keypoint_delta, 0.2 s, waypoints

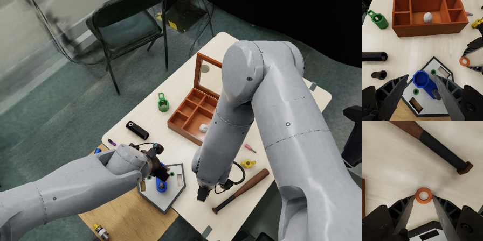R 86 890 214, 0 100 0, -37 0 -93, 35. L -75 820 269, 26 90 34, 80 0 -61, 54. Camera 902, 0 88 47, 100 0 0

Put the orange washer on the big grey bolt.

R501500499485500469511500535 L500500500504500497496500503
